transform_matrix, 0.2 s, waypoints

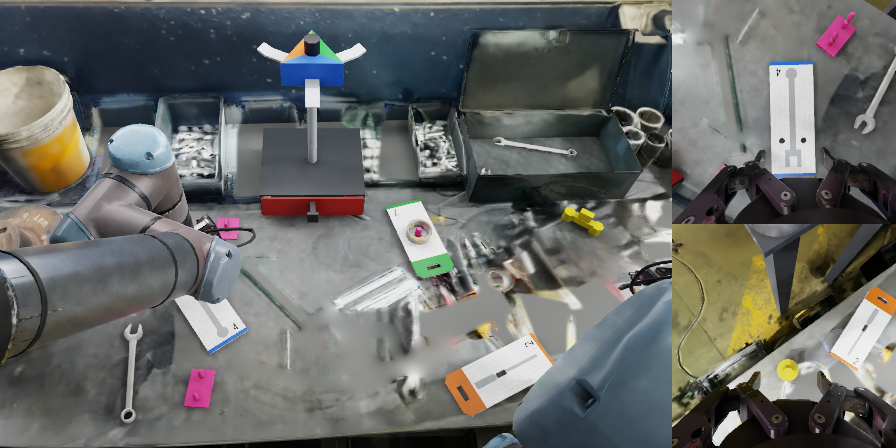R 311 -478 61, 0 1 -100, 54 84 0, 87. L 513 221 10, 0 0 -100, -58 82 0, 86. Camera 5 3 847, 59 -4 -81, -3 -100 3
right matrix: -0.840 0.543 -0.005 0.311 0.543 0.840 0.005 -0.478 0.007 0.002 -1.000 0.061; gripper: 0.087
left matrix: -0.816 -0.578 0.004 0.513 -0.578 0.816 0.000 0.221 -0.003 -0.002 -1.000 0.010; gripper: 0.086

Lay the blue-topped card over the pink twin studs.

right matrix: -0.840 0.542 -0.003 0.311 0.542 0.840 0.004 -0.478 0.005 0.001 -1.000 0.061; gripper: 0.088
left matrix: -0.816 -0.578 0.002 0.512 -0.578 0.816 0.001 0.221 -0.002 0.000 -1.000 0.008; gripper: 0.063
